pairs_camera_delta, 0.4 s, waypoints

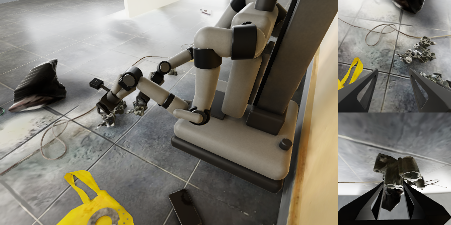R -169 -60 1085, -54 54 64, -21 65 -73, 44. L -293 -25 869, -62 41 67, 33 -63 70, 74. Camera 782, -1 -74 -67

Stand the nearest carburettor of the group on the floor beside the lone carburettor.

R: position x=-2 y=-6 z=-5 rotation rx=+0.1 ry=+0.1 rz=-0.6 grip=-44 | L: position x=-1 y=+0 z=-1 rotation rx=+0.0 ry=+0.1 rz=-0.4 grip=-1
